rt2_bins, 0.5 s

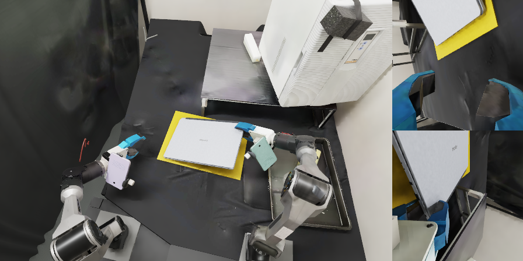R 450 -189 106, 49 70 -52, 15 52 84, 20. L 349 232 88, 69 -48 -54, -45 30 -84, 59. Camera -111 -40 969, 53 3 -85, 8 -100 1

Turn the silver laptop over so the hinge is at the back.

0 134 127 112 128 128 133 224 128 128 128 128 128 128 141
